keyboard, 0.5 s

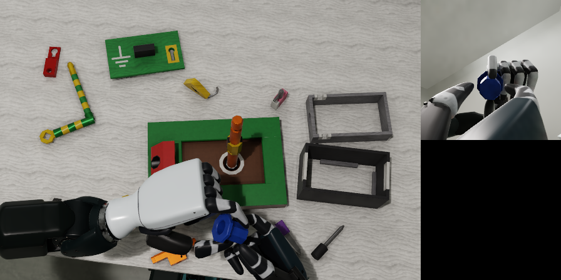R 40 778 138, -63 -72 29, -12 46 88, 40, tips -6 62 201, 1 117 198, -12 80 139, -35 88 135, -57 99 133. L 39 779 138, 81 44 -40, 59 -65 48, 26, tips -15 84 185, -7 163 173, 5 111 123, 28 117 119, 51 127 115. Camera 1006, 0 94 33, 100 0 0

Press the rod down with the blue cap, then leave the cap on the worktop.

R> a4 r5 w2 z6 thumb 0 -1 0 L> x26
